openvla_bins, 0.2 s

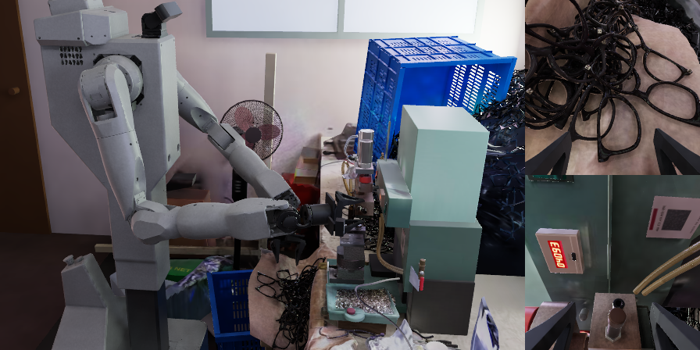R 269 100 1528, 98 -7 18, 0 94 34, 59. L 86 297 1903, -4 88 -48, -97 -14 -18, 67. Camera 927, 0 -94 -34

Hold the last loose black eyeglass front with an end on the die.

128 128 128 128 128 128 170 126 138 123 129 128 114 192
